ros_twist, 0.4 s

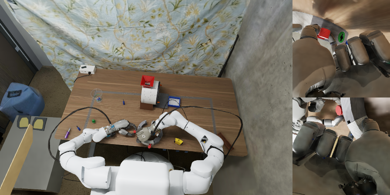R 360 62 38, 38 32 -87, 57 -82 -5, 26, tips -36 -154 233, -33 -189 234, -9 -152 134, 12 -153 130, 32 -157 124. L 400 108 31, -20 -72 -67, 91 -38 13, 22, tips -53 152 226, -52 184 227, -23 155 127, -2 156 126, 18 164 119. Camera -106 5 1329, 54 2 -84, 6 -100 1

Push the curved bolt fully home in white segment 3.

right_twist: {linear: {x: 0.000, y: 0.001, z: 0.001}, angular: {x: 0.00, y: -0.01, z: -0.01}}
right_gripper: {position: 0.018}
right_thumb: {thumb_x: 0.003, thumb_y: -0.005, thumb_z: -0.002}
right_index: {index_x: 0.001, index_y: 0.004, index_z: -0.001}
right_middle: {middle_x: 0.000, middle_y: 0.000, middle_z: 0.000}
right_ring: {ring_x: 0.000, ring_y: 0.000, ring_z: 0.000}
right_little: {little_x: 0.000, little_y: 0.000, little_z: 0.000}
left_twist: {linear: {x: -0.002, y: -0.001, z: -0.001}, angular: {x: 0.01, y: 0.01, z: 0.00}}
left_gripper: {position: 0.014}
left_thumb: {thumb_x: 0.004, thumb_y: 0.007, thumb_z: -0.002}
left_index: {index_x: 0.001, index_y: -0.002, index_z: -0.001}
left_middle: {middle_x: 0.000, middle_y: 0.000, middle_z: 0.000}
left_ring: {ring_x: 0.000, ring_y: 0.000, ring_z: 0.000}
left_little: {little_x: 0.000, little_y: 0.000, little_z: 0.000}
